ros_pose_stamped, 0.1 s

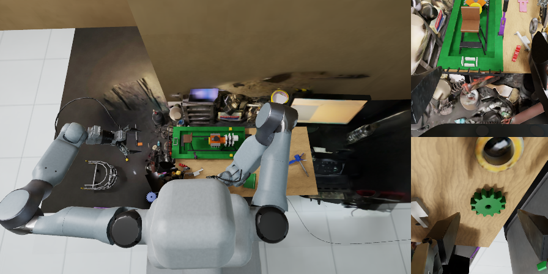R 147 -18 195, -13 48 -87, -96 -27 0, 63. L 369 296 402, 3 -81 -59, -100 -4 0, 101. Camera 60 -28 1460, 29 0 -96, -3 -100 -1
right_pose: {position: {x: 0.1467, y: -0.0178, z: 0.1953}, orientation: {x: -0.771, y: 0.583, z: 0.202, w: 0.156}}
right_gripper: {position: 0.0626}
left_pose: {position: {x: 0.3695, y: 0.2955, z: 0.4021}, orientation: {x: 0.641, y: -0.618, z: 0.327, w: 0.316}}
left_gripper: {position: 0.1014}

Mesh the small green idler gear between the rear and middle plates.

right_pose: {position: {x: 0.1436, y: -0.0031, z: 0.1711}, orientation: {x: -0.770, y: 0.584, z: 0.203, w: 0.156}}
right_gripper: {position: 0.0625}
left_pose: {position: {x: 0.3694, y: 0.2955, z: 0.4020}, orientation: {x: 0.642, y: -0.618, z: 0.327, w: 0.317}}
